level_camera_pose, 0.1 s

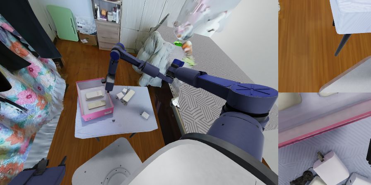R -76 599 424, -11 99 -3, -7 3 100, 65. L -250 629 -16, -6 77 63, 99 -1 11, 82. Base. Head -40 62. Camera 746, 21 80 56, 97 -25 0
R481650356489599497493503600065 L437657246494577563599499511082 B500500500 E500500

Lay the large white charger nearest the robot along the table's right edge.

R496657354491600498508503600066 L437657246494577564599499510082
